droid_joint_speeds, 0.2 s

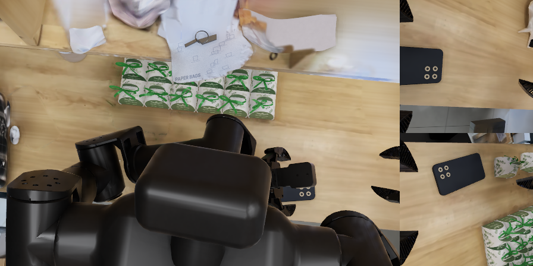R joints 47 -46 -36 -98 -8 -17 80, 201 -422 180, 14 63 -77, 98 -21 1, 77. L joints -26 5 -72 -120 52 85 30, 155 -210 173, 10 -56 -82, -98 -17 0, 105. Camera 44 1 1267, 19 2 -98, 10 -99 0

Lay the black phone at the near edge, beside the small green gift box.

[0.00, 0.00, 0.00, 0.00, 0.00, 0.00, 0.00, 0.27, 0.00, 0.00, -0.02, 0.02, 0.00, -0.03, 0.01, 0.00]
